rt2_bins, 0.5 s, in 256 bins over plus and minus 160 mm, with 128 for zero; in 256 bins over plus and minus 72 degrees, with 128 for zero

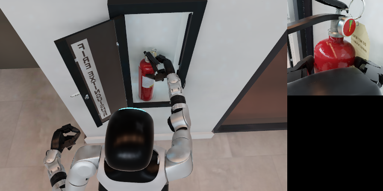R 463 -22 955, 12 98 -14, 99 -11 9, 73, tips -16 41 135, -18 127 129, -48 46 58. L 156 254 871, 40 -91 1, 91 40 3, 0, tips -1 79 122, 0 84 127, 45 45 60. Camera -153 -46 1743, 51 4 -86, 8 -100 0

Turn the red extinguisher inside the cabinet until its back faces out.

0 128 128 128 128 129 128 1 127 121 127 127 133 127 128 128 128 128 128 128 128 128 128 255 128 128 128 128 127 128 128 128 128
